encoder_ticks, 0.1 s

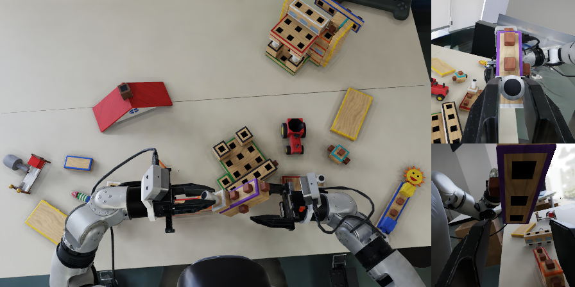R joints -4 -68 19 -21 81 -4 61, 192 -69 202, 8 97 25, 96 -1 -26, 52. L joints -30 49 5 -32 -82 54 -41, 203 14 249, 0 -100 1, -97 0 25, 18. Camera 69 12 950, 31 -2 -95, -8 -100 0
2007,1277,2263,1806,2966,2000,2743,52,1709,2604,2105,1683,1119,2658,1586,18

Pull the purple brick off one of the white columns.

1977,1296,2285,1769,2949,2015,2692,52,1709,2604,2105,1683,1119,2658,1586,4
